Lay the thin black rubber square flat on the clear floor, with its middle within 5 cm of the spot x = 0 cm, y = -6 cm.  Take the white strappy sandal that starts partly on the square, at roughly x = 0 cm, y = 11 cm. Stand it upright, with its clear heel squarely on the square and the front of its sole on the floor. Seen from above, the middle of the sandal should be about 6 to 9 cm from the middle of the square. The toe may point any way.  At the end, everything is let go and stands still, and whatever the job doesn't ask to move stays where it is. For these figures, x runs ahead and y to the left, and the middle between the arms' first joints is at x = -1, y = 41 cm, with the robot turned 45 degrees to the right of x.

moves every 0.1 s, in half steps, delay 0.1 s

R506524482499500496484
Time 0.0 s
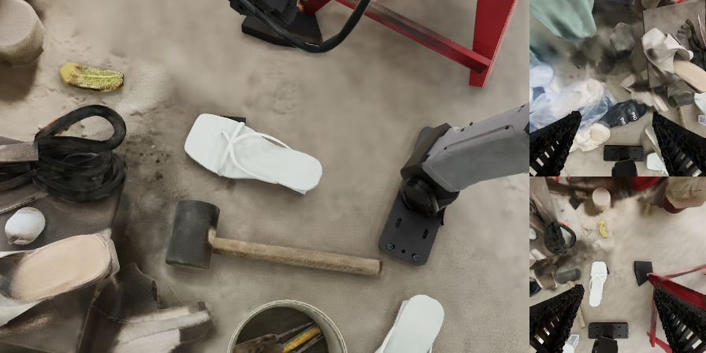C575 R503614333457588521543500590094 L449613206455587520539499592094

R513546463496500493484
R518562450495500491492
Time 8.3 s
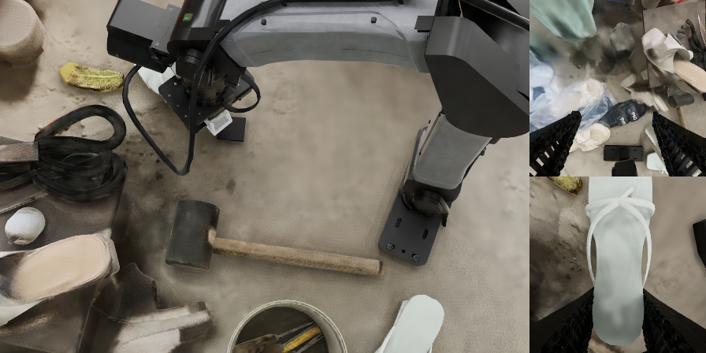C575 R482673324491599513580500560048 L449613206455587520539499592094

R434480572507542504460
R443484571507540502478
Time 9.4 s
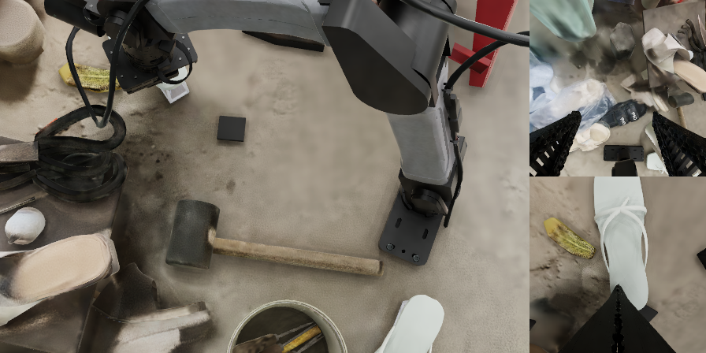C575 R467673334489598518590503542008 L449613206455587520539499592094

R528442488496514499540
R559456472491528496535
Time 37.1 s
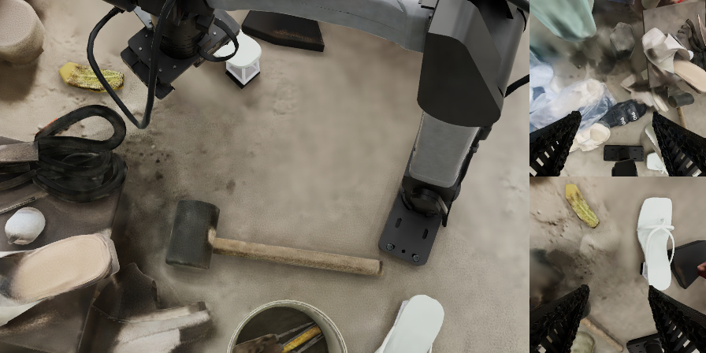C575 R479657329489599513573499569080 L449613206456587520539499592094

hold
hold
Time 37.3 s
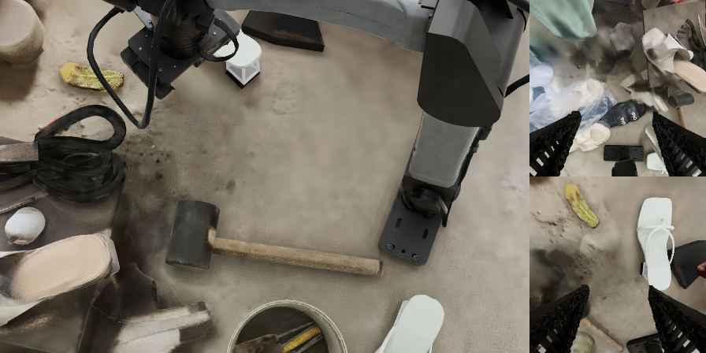C575 R479657329489599513573499569080 L449613206456587520539499592094

hold
hold
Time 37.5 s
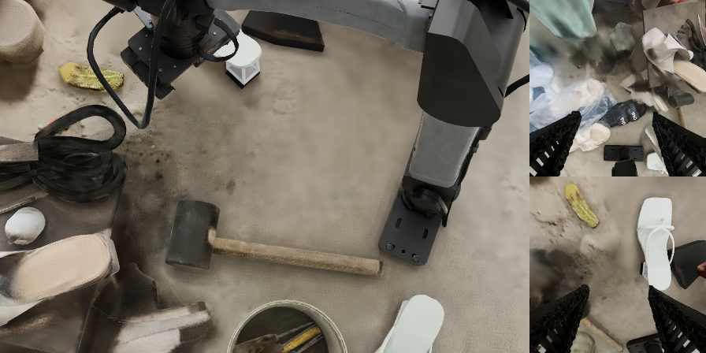C575 R479657329489599513573499569080 L449613206456587520539499592094

hold
hold
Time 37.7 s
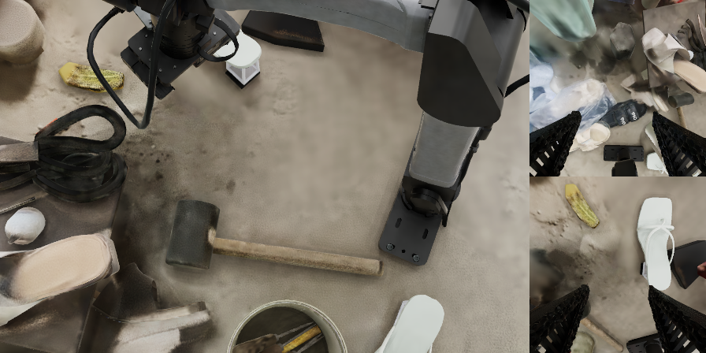C575 R479657329489599513573499569080 L449613206456587520539499592094

hold
hold
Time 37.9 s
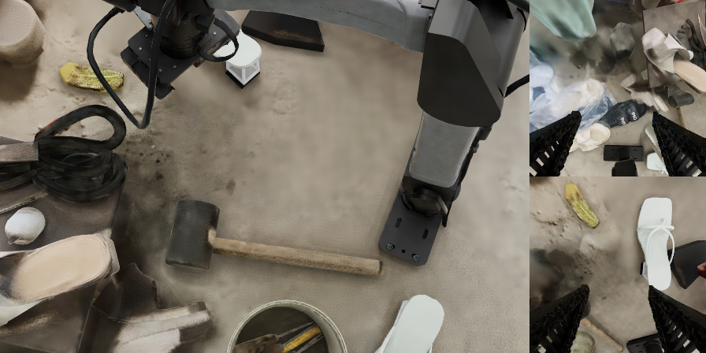C575 R479657329489599513573499569080 L449613206456587520539499592094

done
